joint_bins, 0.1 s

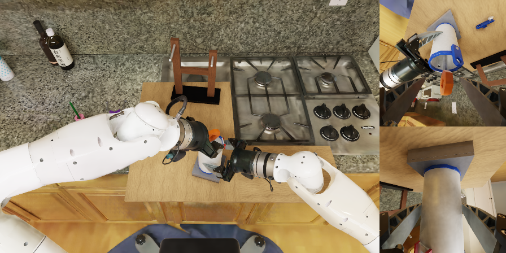R joints 118 16 -126 -123 -117 -23 -27, 414 -36 114, 39 82 -43, -90 43 0, 75. L joints -54 -47 31 -119 40 -39 -16, 411 -38 222, 43 -51 -74, 75 66 -1, 72. Camera -3 -2 877, 57 4 -82, 3 -100 -3

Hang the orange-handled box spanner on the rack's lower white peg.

128 128 128 128 128 128 128 102 122 122 129 125 109 138 112 220
